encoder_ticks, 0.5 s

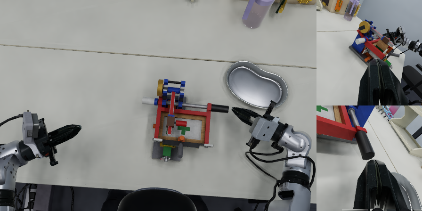R joints -27 -49 11 41 27 -41 64, 321 -184 80, 51 83 -22, 80 -36 49, 0. L joints 6 67 9 5 -76 21 -71, 239 201 141, 46 -89 -2, -76 -41 51, 0. Camera 68 2 925, 29 1 -96, 5 -100 0
1740,1494,2172,2512,2351,1576,2777,0,2114,2809,2149,2106,1187,2289,1240,0

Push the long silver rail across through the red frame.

1752,1492,2182,2472,2334,1600,2747,0,2114,2809,2149,2106,1187,2289,1240,0
